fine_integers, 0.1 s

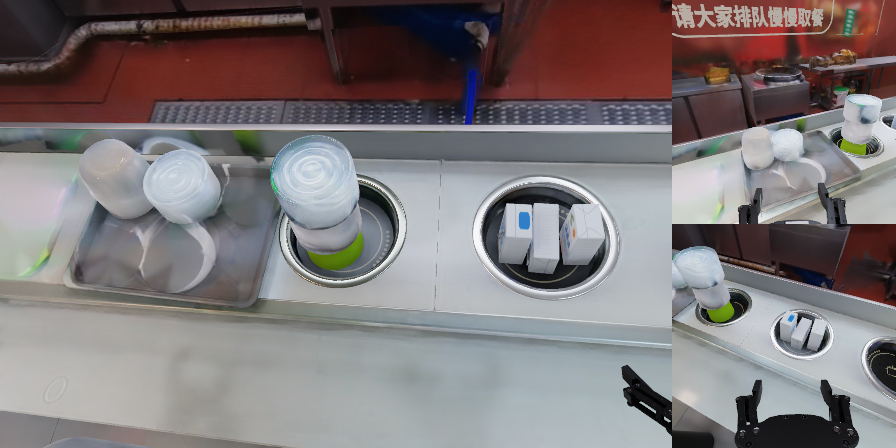R 256 -425 373, 75 31 -58, 37 -93 -1, 70. L 256 434 371, 90 -33 -28, -35 -94 -1, 70. Camera 103 -189 961, 46 19 -87, 10 -98 -16
25579,-42482,37320,-25934,-4933,-13276,7040,25604,43428,37089,23247,-4262,17388,7040

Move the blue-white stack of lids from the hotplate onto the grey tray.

25750,-42517,37218,-25829,-4890,-13376,7040,25604,43428,37089,23247,-4262,17388,7040
